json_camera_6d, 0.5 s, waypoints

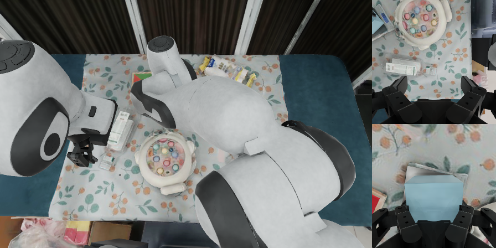R -55 -71 899, 3 42 91, 52 77 -37, 62. L -223 47 593, 2 41 91, -13 91 -40, 85. Camera 857, -2 -41 -91
{"right": {"position": [-0.055, -0.071, 0.899], "rotation": [0.852, -0.486, 0.195, 0.523, 0.768, -0.370], "gripper": 0.062}, "left": {"position": [-0.223, 0.047, 0.593], "rotation": [0.991, 0.114, -0.068, -0.132, 0.905, -0.404], "gripper": 0.085}}

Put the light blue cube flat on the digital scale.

{"right": {"position": [-0.060, -0.076, 0.909], "rotation": [0.850, -0.488, 0.196, 0.526, 0.772, -0.358], "gripper": 0.021}, "left": {"position": [-0.223, 0.047, 0.593], "rotation": [0.991, 0.115, -0.068, -0.132, 0.905, -0.404], "gripper": 0.085}}
